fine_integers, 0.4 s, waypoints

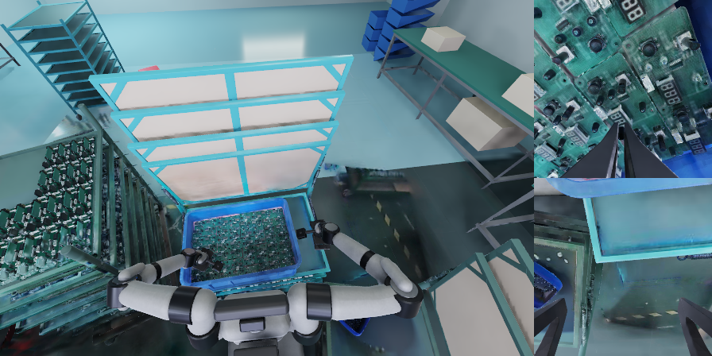R 314 -298 212, 3 -2 -100, 100 0 3, 89. L 290 268 45, -1 1 -100, -88 47 1, 5. Camera -76 -41 1218, 61 -3 -79, -8 -100 -2
31409,-29787,21211,22016,21903,118,8942,28987,26792,4537,-16169,26924,203,471

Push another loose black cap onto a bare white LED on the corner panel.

31390,-29791,21182,22016,21897,111,8930,27534,27902,4613,-20102,24321,447,10
